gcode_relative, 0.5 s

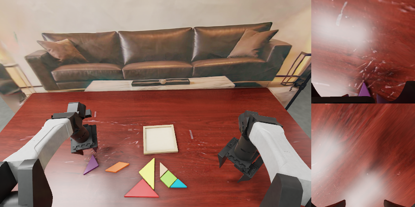R 357 -298 87, 3 -7 -100, -76 -65 2, 71. L 464 266 55, 32 8 -94, 25 -97 0, 53. Camera 72 -33 702, 73 1 -68, 1 -100 -1

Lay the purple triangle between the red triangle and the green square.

T1 G91 G1 X0.0 Y0.0 Z0.0 A0.0 B0.0 C0.0 S71.0
T2 G91 G1 X-3.4 Y-1.5 Z-21.5 A-0.2 B2.6 C-0.4 S51.7
